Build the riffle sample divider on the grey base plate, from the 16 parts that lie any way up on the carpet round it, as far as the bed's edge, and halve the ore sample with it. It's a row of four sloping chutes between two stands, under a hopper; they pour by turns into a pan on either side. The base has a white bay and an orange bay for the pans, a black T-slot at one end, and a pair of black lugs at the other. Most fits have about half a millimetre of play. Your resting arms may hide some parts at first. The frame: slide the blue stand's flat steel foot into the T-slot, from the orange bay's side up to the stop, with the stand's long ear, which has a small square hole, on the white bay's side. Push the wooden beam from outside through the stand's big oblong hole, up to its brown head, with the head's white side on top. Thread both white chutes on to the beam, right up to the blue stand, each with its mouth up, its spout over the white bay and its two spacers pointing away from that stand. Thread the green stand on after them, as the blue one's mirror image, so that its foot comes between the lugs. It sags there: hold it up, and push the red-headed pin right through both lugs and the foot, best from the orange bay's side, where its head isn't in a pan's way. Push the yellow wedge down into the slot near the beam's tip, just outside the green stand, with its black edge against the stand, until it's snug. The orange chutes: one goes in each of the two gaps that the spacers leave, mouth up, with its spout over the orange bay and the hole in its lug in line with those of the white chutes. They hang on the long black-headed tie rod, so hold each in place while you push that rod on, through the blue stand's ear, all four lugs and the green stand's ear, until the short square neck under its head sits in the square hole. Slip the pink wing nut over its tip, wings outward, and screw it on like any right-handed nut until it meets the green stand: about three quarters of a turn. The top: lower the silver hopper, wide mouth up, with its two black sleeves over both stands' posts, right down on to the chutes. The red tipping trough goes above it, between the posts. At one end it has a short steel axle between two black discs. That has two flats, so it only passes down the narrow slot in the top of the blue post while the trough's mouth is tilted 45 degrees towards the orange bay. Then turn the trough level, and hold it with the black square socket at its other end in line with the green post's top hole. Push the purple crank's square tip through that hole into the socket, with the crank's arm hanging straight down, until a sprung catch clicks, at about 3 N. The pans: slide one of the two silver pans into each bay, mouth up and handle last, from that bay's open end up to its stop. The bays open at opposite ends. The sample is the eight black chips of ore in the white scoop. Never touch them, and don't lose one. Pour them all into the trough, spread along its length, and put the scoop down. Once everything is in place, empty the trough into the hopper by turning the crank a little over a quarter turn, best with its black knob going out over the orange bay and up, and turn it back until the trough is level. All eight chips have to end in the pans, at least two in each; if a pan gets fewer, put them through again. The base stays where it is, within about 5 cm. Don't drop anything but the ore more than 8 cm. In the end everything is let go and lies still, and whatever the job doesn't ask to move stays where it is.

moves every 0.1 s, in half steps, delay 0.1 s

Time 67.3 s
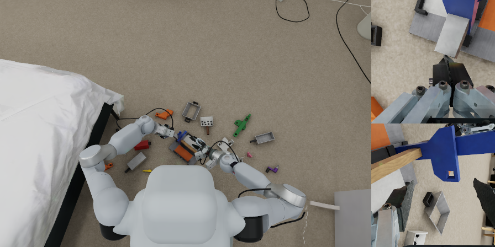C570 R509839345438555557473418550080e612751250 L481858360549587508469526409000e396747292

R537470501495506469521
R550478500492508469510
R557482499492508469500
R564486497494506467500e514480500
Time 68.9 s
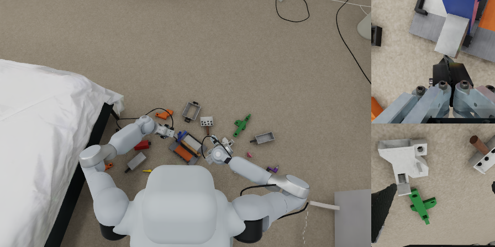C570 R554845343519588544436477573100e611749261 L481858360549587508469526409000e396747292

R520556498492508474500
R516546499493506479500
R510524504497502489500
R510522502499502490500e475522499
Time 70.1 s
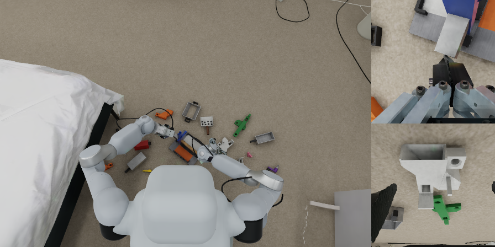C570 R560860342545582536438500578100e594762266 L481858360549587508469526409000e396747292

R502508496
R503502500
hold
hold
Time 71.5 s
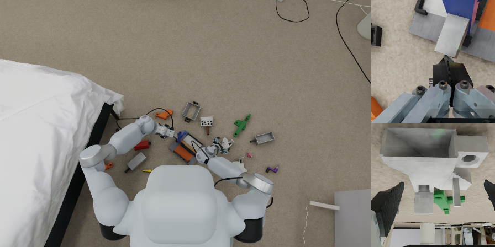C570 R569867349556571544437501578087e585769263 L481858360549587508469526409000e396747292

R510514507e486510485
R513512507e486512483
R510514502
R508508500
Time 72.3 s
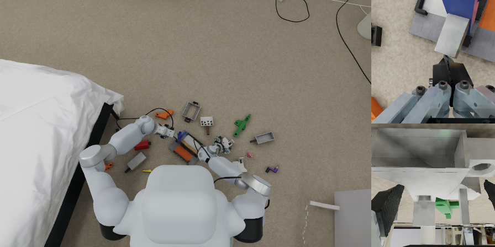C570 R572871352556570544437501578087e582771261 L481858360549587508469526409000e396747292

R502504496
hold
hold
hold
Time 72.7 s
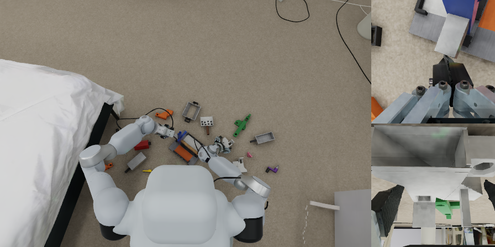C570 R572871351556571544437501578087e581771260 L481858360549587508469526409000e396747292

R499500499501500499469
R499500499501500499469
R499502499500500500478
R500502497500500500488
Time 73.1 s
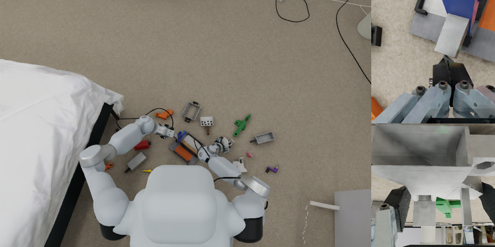C570 R572871352556570544437501578069e581771260 L481858360549587508469526409000e396747292

R500502497500500500488
R500502497500500500488
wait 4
R499484499
R499468499
R498442507
R495426513
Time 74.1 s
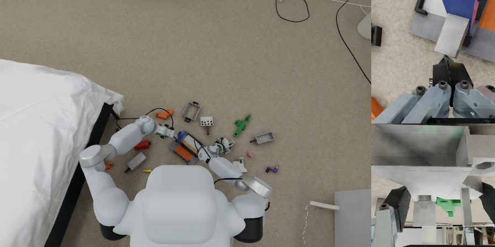C570 R572867349556571543438502578069e584771259 L481858360549587508469526409000e396747292

R495448515
R495476515e500502492
R500488511e496504493
R498492507
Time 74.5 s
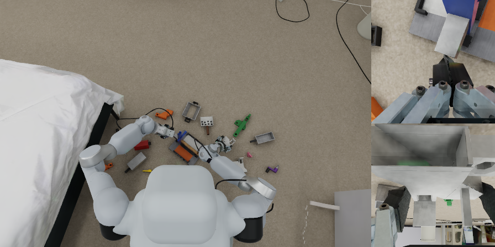C570 R572861350556570543437502578069e586769258 L481858360549587508469526409000e396747292

R498492510
R498492510
R498492510
R498494507
R500496506
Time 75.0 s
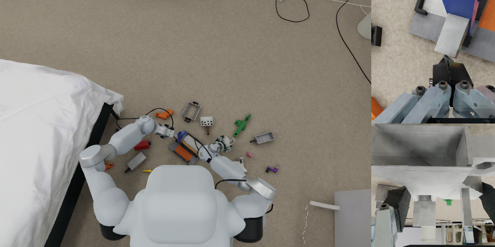C570 R572861351556570544437501578069e586770258 L481858360549587508469526409000e396747292

hold
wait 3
R489500491500508514490
R476500484499516528490
R472498482501520533490
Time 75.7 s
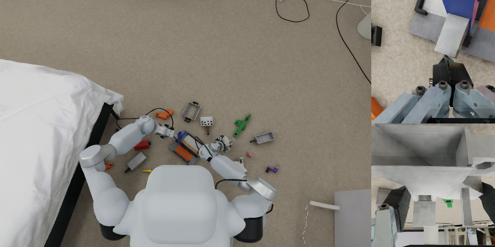C570 R569861350551576541442495581069e587770257 L481858360549587508469526409000e396747292

R475498480501520533490
R475498480501520533490
R475498480502520531490e497508459
R474498481501520533490e491512456
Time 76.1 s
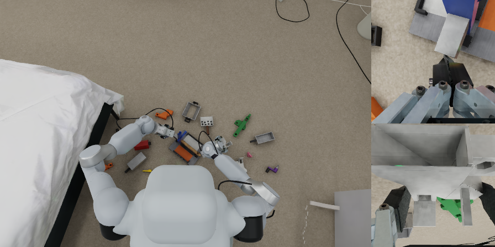C570 R564860346538586535457483589069e588770251 L481858360549587508469526409000e396747292

R469502477499522534490
R474498481501522533490
R472500479501520533490
R474500478501520533490
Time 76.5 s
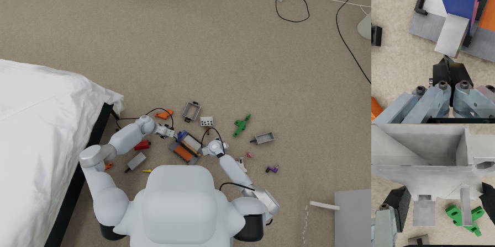C570 R557861342520593530476475594069e587771243 L481858360549587508469526409000e396747292

R475498480501522533490
R475498480501522533490
R472498479501522533490e477510450
R474500478499520531490e473510448
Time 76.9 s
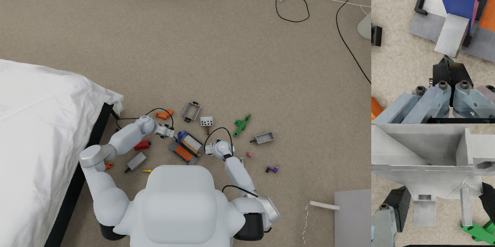C570 R551860339502596529497471596069e585772235 L481858360549587508469526409000e396747292

R472500477501520533490
R477500478501522533490
R475500477499522531490
R475500480499520531490
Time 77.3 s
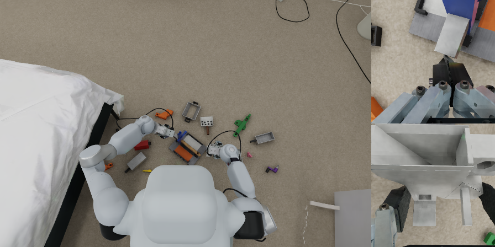C570 R545860335483594530519473595069e580774226 L481858360549587508469526409000e396747292

R475500480501520533490
R477500478501522533490
R477502475498522532490
R477502475498520532490
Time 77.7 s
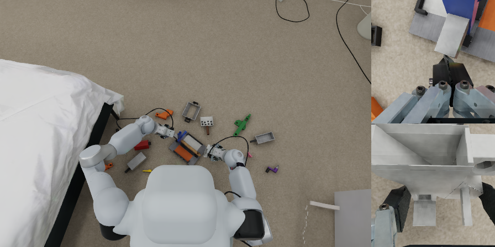C570 R538859332465587534538480590069e575774218 L481858360549587508469526409000e396747292

R478504477499522531490
R489508483498514518490
R489508483498510516490e507492485
R485500487499512520490e512490483
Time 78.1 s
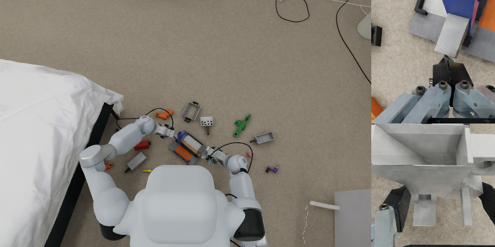C570 R534858330454580540551487585069e571774213 L481858360549587508469526409000e396747292

R486508477497510517490
R493508484497506511490
R495504489498508510490
R492502488498510513490e506492486
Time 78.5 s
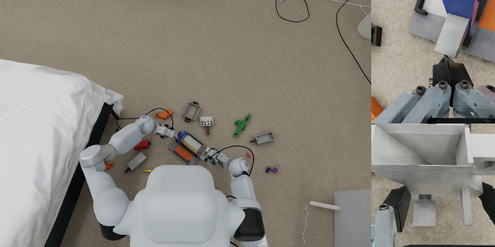C570 R532858328449575542557493582069e572773210 L481858360549587508469526409000e396747292

R488504484498510516490e510492485
R489506483498508513490
R491508484498506510490
R496506490500504506490
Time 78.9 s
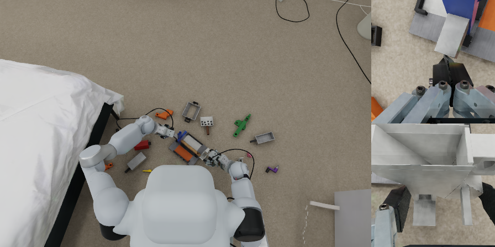C570 R529858326445570545562499578069e572772208 L481858360549587508469526409000e396747292

R500504494e511496497
R500504494e513496499
R500506492
R499504493
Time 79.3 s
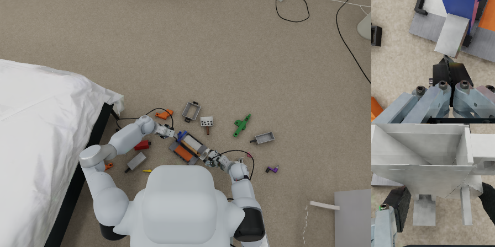C570 R529859326445570546563499578069e572772208 L481858360549587508469526409000e396747292

R499502496
hold
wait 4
R494502506 L500502497
R488502508497500500490 L500504497
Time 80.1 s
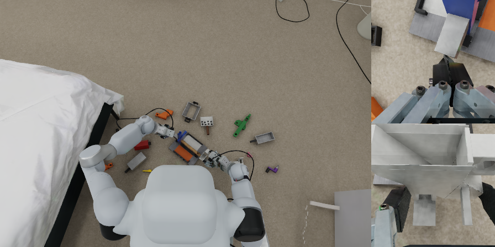C570 R529859325445570545563500578069e572772208 L481858360549587508469526409000e396747292

R484500515 L500504497
R483496519e512502519 L500502497
R478498521e514502520
R475498521
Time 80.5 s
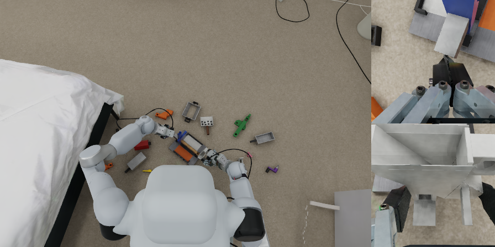C570 R526860328445571545563500577069e572773211 L481858360549587508469526409000e396747292

R468496525
R467498529
R465498530
R467498529e503508530
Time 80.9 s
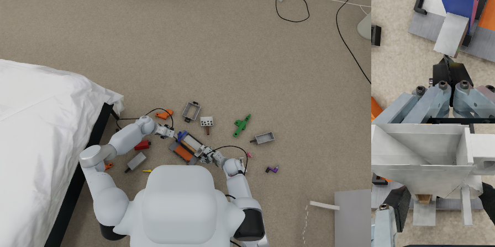C570 R520859333445571544563500578069e572774215 L481858360549587508469526409000e396747292

R467498529e509506530
R468498527503498500490
R465498527
R465498527
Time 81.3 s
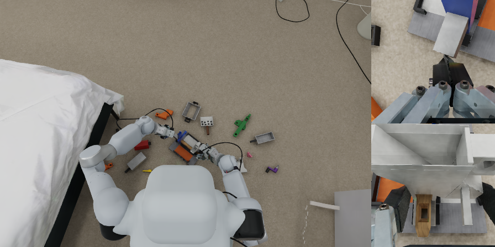C570 R514859338445570545563500578069e571776220 L480858360549587508469526409000e396747292

R465498530e500506535
R467498529e505506537
R467498526
R467498529
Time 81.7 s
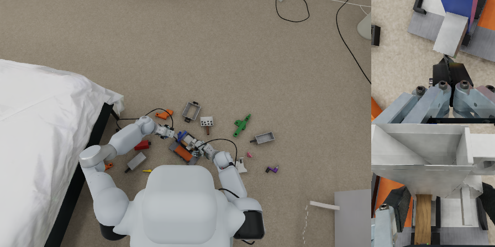C570 R507859343445570545563500578069e570777226 L480858360549587508469526409000e396747292

R467498529
R471498525e503502533
R478498518e513500529
R483498514501496501490
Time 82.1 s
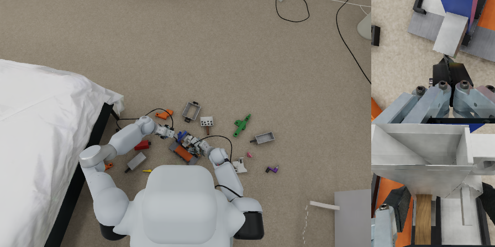C570 R502859347445570545563500577069e569778231 L481858360549587508469526409000e396747292

R483498514
R485500514
R486500511
R487498510e509498519
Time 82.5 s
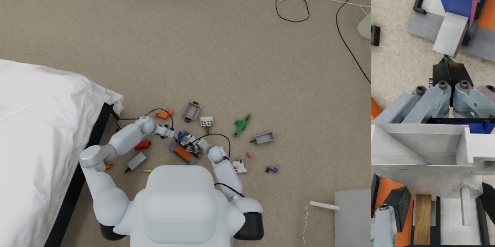C570 R499859350443569545562500578069e569778234 L481858360549587508469526409000e396747292

R486498511e514498520
R487500510
R491500508
R496500504
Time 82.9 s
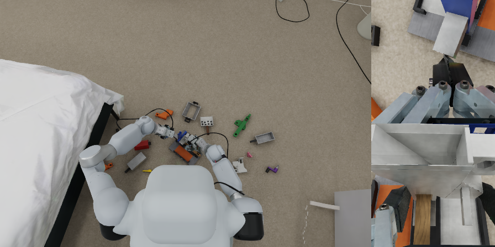C570 R497859351443569545562500578069e570778237 L481858360549587508469526409000e396747292

hold
hold
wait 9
R499500501500500500526
R499500501500500500526
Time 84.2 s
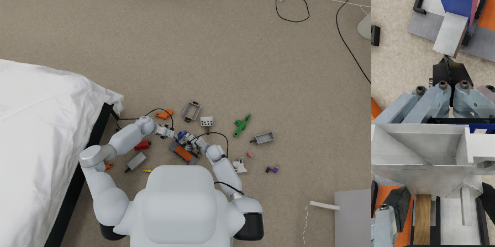C570 R497859351443569545562500578073e570778237 L481858360549587508469526409000e396747292

R499498501500500500521
R500496503501500499506
R500498503
R499496501
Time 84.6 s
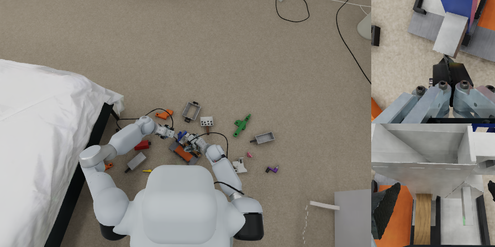C570 R497859351444569545562500578094e570778237 L481858360549587508469526409000e396747292

hold
hold
hold
hold
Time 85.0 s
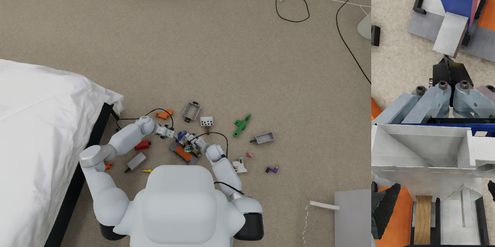C570 R497859351444569545562500578094e571778235 L481858360549587508469526409000e396747292

hold
R517480486
R533460471
R553464466500506500507
R560478465499512501507
R565488463499514501505
